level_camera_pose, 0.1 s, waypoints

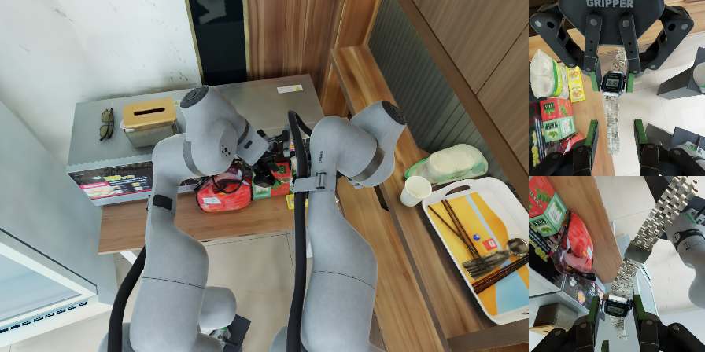R 95 828 487, -50 86 3, -9 -2 -100, 35. L 30 797 486, 50 87 -2, -1 -1 -100, 39. Camera 1331, 0 85 52, 100 0 0
R524707372450586503491498400035 L507699371550587498499499400039

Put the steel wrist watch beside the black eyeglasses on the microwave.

R524707372450586503491498400000 L508703372544590499500499400040
